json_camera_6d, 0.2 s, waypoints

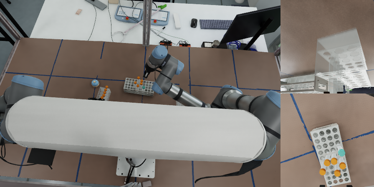R 38 -135 1286, -24 30 92, -41 83 -37, 36. L -288 48 1390, 51 -38 77, -80 -55 25, 15. Camera 1394, 0 -42 -91
{"right": {"position": [0.038, -0.135, 1.286], "rotation": [0.881, 0.466, 0.076, -0.408, 0.833, -0.374], "gripper": 0.036}, "left": {"position": [-0.288, 0.048, 1.390], "rotation": [-0.331, 0.741, 0.584, -0.795, -0.552, 0.251], "gripper": 0.015}}

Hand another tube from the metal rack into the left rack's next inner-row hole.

{"right": {"position": [0.041, -0.132, 1.287], "rotation": [0.749, 0.638, 0.176, -0.561, 0.753, -0.343], "gripper": 0.035}, "left": {"position": [-0.287, 0.051, 1.395], "rotation": [-0.331, 0.741, 0.584, -0.796, -0.552, 0.250], "gripper": 0.000}}
